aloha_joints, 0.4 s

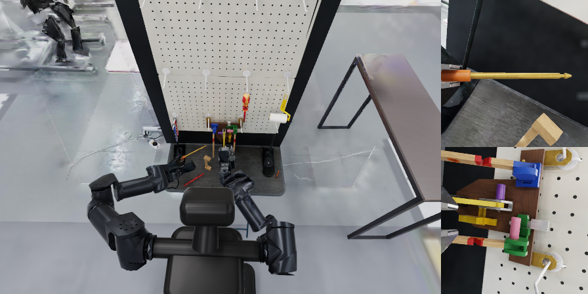R joints -12 -8 32 -109 -19 42 -43, 558 -73 285, 95 -8 -29, -4 -99 14, 23. L joints -55 49 -90 -100 34 38 28, 560 202 164, 85 -11 -51, -50 -44 -74, 14. Camera -149 -43 1369, 55 1 -83, 3 -100 1
[-0.963, 0.848, -1.573, -1.744, 0.589, 0.666, 0.483, 0.13, -0.208, -0.135, 0.556, -1.911, -0.331, 0.730, -0.748, 0.22]

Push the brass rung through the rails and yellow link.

[-0.987, 0.891, -1.675, -1.760, 0.336, 0.573, 0.551, 0.00, -0.316, -0.113, 0.564, -1.777, -0.512, 0.640, -0.761, 0.22]
